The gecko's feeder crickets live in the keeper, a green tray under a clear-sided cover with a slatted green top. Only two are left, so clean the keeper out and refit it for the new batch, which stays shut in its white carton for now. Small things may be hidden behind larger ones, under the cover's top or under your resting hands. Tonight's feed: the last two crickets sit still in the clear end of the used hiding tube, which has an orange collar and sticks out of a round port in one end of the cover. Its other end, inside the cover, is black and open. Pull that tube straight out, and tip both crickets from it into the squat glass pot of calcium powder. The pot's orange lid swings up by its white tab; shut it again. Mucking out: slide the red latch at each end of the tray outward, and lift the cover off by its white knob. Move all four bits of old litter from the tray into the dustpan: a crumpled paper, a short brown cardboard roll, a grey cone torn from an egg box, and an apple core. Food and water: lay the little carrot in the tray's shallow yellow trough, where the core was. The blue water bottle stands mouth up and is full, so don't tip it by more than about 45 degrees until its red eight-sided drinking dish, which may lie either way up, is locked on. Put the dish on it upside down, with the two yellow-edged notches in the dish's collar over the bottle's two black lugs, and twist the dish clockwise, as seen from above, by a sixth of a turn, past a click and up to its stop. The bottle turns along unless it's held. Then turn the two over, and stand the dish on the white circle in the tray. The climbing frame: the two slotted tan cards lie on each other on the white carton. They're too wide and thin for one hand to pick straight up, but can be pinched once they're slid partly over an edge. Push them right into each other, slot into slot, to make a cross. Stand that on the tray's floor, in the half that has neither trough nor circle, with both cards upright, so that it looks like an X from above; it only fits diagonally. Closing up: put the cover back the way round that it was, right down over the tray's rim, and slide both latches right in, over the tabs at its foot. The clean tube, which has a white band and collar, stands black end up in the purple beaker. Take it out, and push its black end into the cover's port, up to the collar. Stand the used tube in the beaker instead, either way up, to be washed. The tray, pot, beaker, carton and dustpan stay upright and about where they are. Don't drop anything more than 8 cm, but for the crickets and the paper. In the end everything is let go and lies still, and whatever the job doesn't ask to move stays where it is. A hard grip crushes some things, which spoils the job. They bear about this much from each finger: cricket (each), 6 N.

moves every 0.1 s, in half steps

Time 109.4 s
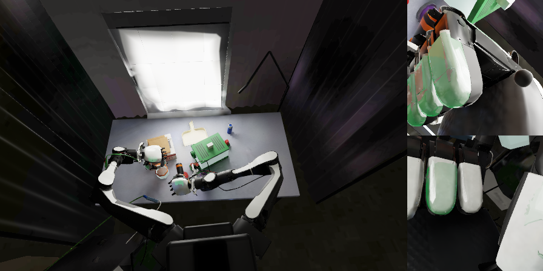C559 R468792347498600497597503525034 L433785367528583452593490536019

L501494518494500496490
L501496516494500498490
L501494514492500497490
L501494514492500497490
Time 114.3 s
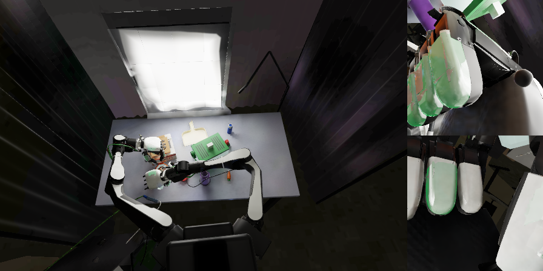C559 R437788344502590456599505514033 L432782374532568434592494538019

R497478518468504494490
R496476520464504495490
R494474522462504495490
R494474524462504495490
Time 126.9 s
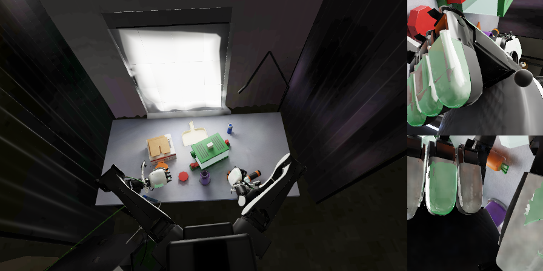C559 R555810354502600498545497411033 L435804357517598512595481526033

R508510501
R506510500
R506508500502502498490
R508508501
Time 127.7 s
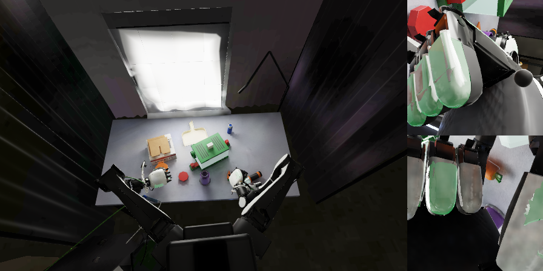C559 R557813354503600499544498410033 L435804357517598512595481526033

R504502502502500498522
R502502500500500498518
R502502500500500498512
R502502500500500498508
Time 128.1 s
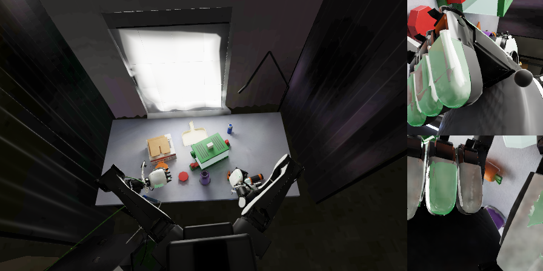C559 R557813354504600499544498410043 L435804357517598512595481526033

R502502500500498500506
R502500500500500500505
R502500500500500498505
R500500500500500500505
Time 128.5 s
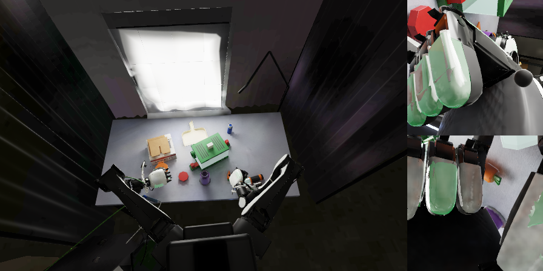C559 R558813354504600499544498410044 L435804357517598512595481526033

R500500500500500500505
R500500500500500500505
R498500500500500500505
R500500500500500500505
R494490502500500502505 L500494496500498500500
R488480503500500502505 L501486492500496498500
R483472507500500502505 L501482488498496498500
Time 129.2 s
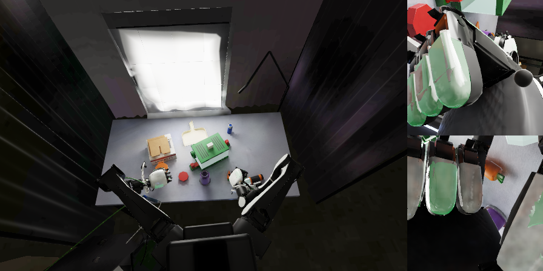C559 R557812355504600500543498410045 L436803355518598512594480528033

R479472506498500504505 L499478490498496498500
R480472504 L497478492500494498500
R481470507 L499478492500494498500
R484476505 L499482490
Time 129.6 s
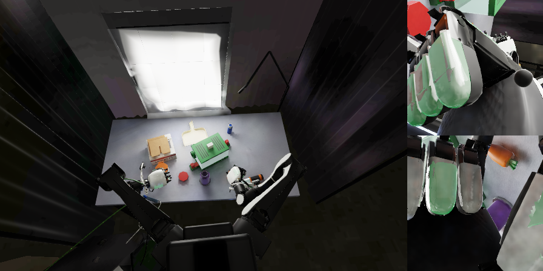C559 R553807356503600499544498410045 L436800354519597512593478531033

R487480511498500506500 L500486494498494498500
R491480517495500508500 L500490498498492498500
R494476526496498506500 L502492496498492496500
R496474530498500506500 L502494494496492496500
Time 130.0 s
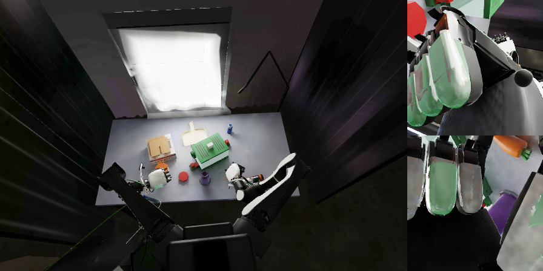C559 R551804359499600495544496411045 L437798353521597512590477536033

R494474528498500506500 L502494496496490496500
R494474528498500506500 L502492498498490496500
R494478524 L504492496498492496500
R498480526498502506500 L504496496496492496500
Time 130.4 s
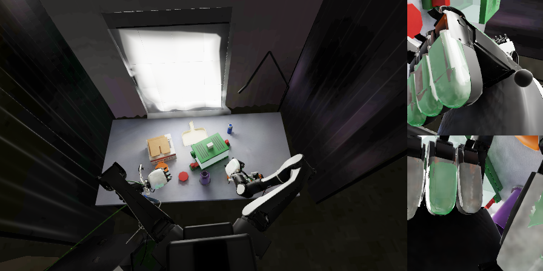C559 R550800363496600493545496411045 L437797353523597511587474542033

R498482526495502508500 L504498498496492496500
R500478530495500508500 L504498500498492496500
R503478534498502506500 L504498498498492496500
R505478535498502506500 L506500496496490494500
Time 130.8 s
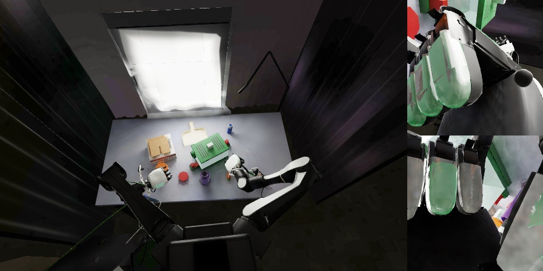C559 R549797367491599489545494411045 L438797353525596511584473547033

R504480532498502506500 L506500496496490494500
R502478532497502508500 L506500498496490494500
R502482526498502506500 L504500496496494496500
R502484528498502506500 L506502498496492496506
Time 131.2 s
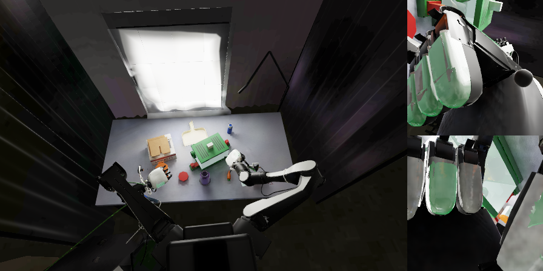C559 R549794371487598487544494411045 L438797353527596511581471551033

R500486528495502508500 L506500498496490496506
R500484532493502510500 L508500501496490494505
R499482534493502510500 L508500499496490494500
R499480534495502510500 L508500501496490494500
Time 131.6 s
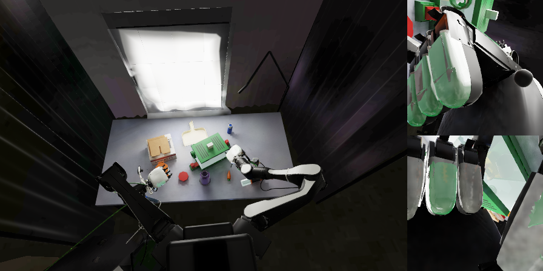C559 R549792376483597482544491411045 L439797353529595512576470557034

R497480534495502512500 L508500499496490494500
R498484530495502510500 L508500501496490494500
R496486532495502512500 L508500501496490494506
R492488531495500512500 L510500501496490494506
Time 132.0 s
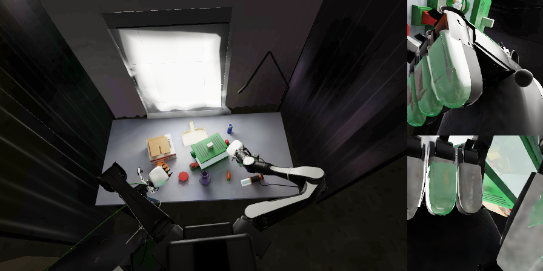C559 R548789382476595478544490411045 L440796354532594512570468564035

R489488533495500512500 L510502501496490494505
R489488533495500514500 L510502501496490494505
R487488533495500514500 L510502501496490494500
R487488533495500514500 L510500501497490492500
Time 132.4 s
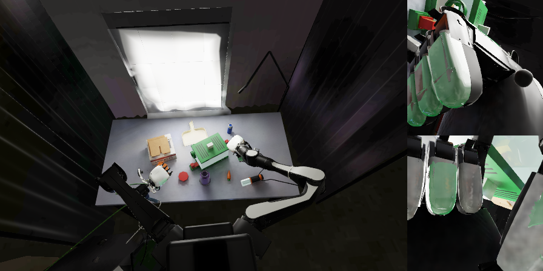C559 R547788388470592474545490411045 L441797354534593512565467569036

R488490527497500512500 L508500501496492494500
R488494527497500510500 L508500501496490494505
R486496527495500510500 L510500503496488494505
R484496531495500512500 L512500503497488492505
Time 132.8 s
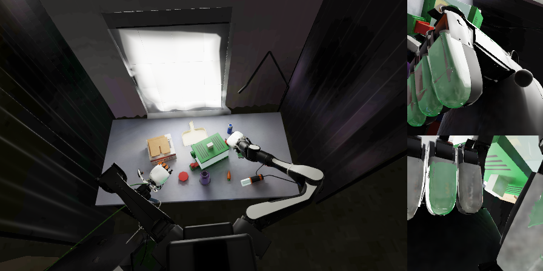C559 R546787393465589472546490412045 L441797355537592513558466574037

R483496533495500514500 L514500503497488492505
R483498533495500514500 L514502503497488492505
R486498527497500512500 L512502501496490494500
R486500527497500510500 L512502503497490492506
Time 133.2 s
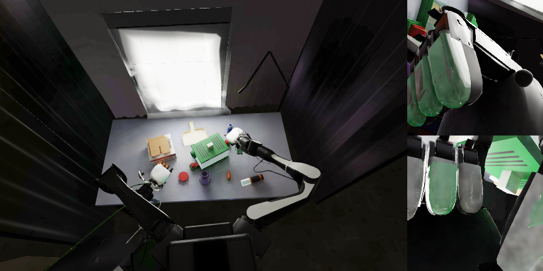C559 R544786398459586469547491412045 L443797356540591515551465579038

R486504529497500510500 L514500505495486492505
R484506531495502512500 L515500507495484492505
R484506531495500510500 L518500505495484490505
R486504523495500508500 L516500505497490492500
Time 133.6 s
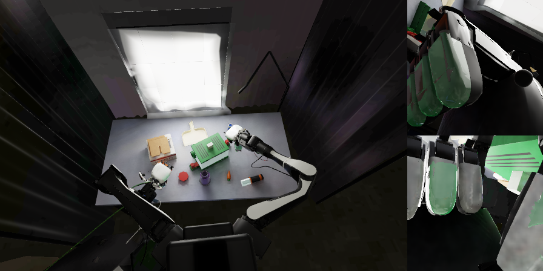C559 R543787403456584467548491413045 L444797357542589516541465584039

R484506523497502510500 L518502505497488492506
R484512523497502510500 L519502510495482490505
R486516527495502508500 L523502510493480487505
R490514519496502506500 L522500506495486490505
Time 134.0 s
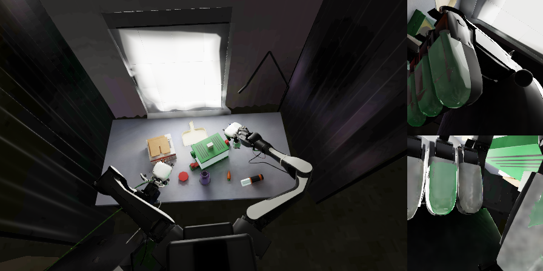C559 R541789408451581466548492413045 L447797359545587519528466590040

R489514517495502508500 L525500508495486488506
R488516519496500506500 L527502512495480488506
R486518521493502508500 L531502514495480486505
R484520521493502508500 L537502511493482483505
